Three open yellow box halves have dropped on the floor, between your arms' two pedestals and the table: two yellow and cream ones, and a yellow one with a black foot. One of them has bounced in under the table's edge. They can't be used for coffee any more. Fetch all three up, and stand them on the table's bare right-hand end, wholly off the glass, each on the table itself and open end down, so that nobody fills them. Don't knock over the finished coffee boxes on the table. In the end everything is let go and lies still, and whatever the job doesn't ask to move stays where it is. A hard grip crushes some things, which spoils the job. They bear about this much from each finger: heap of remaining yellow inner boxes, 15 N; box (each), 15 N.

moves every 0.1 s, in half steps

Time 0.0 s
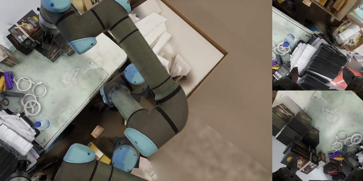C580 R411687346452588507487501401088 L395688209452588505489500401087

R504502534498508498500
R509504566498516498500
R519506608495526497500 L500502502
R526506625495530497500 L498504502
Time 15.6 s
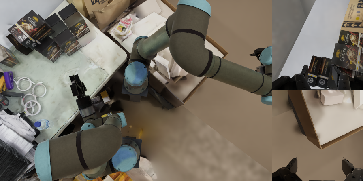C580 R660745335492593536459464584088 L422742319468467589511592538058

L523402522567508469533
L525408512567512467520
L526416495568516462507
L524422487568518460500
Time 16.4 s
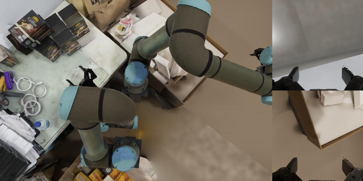C580 R660745335492593536459464584088 L430714314453425547558514581085

L507484454564536451500
L506494456563538449500
L502508459562540449500
L501516461562540449500
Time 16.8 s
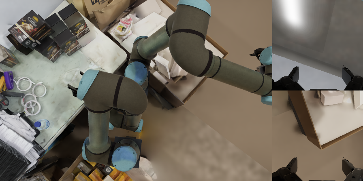C580 R660745335492593536459464584088 L431713307440426531571469563085

L500528467560542450500
L503532475560544450500
L509538482560544452500
L514538487558542454500
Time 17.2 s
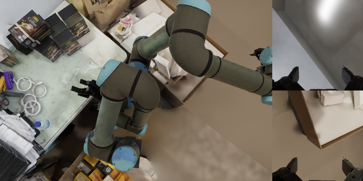C580 R660745335492593536459464584088 L432719301423440522564425517085

L523538492555540459500
L529536494554538461500
L541540492554534463500
L549542491554530465500
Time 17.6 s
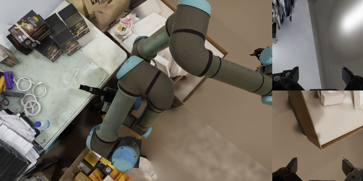C580 R660745335492593536459464584088 L437726299415453522542413475085

L560556486549524468500
L566564483541520472500
L563582476524510479500
L554588471513504485500
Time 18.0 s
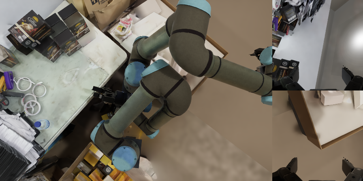C580 R660745335492593536459464584088 L449738295410462521523416451085

L538612456493492495500
L528628446480484504500
L514652448469478508500
L508660458467478508500
